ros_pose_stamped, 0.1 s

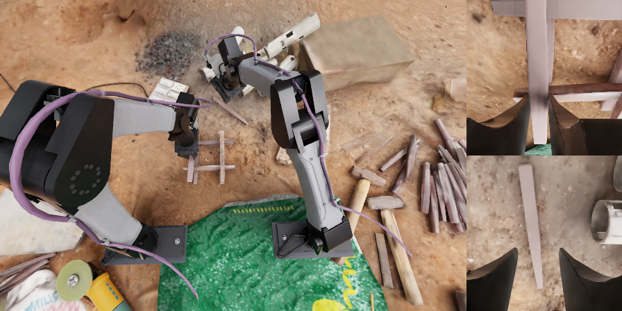R 541 -2 97, 44 29 -85, 67 -74 9, 46. L 284 144 73, 12 1 -99, -1 -100 -1, 19. Camera 51 -1 676, 36 -2 -93, -3 -100 1
right_pose: {position: {x: 0.5411, y: -0.0019, z: 0.0971}, orientation: {x: -0.893, y: -0.358, z: -0.268, w: 0.057}}
right_gripper: {position: 0.0459}
left_pose: {position: {x: 0.2842, y: 0.1441, z: 0.0733}, orientation: {x: -0.998, y: 0.004, z: -0.059, w: 0.003}}
left_gripper: {position: 0.0189}

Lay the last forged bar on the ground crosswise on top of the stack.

right_pose: {position: {x: 0.5424, y: 0.0012, z: 0.1002}, orientation: {x: -0.890, y: -0.362, z: -0.272, w: 0.060}}
right_gripper: {position: 0.0461}
left_pose: {position: {x: 0.2886, y: 0.1402, z: 0.0803}, orientation: {x: -0.997, y: 0.003, z: -0.071, w: 0.002}}
left_gripper: {position: 0.0000}
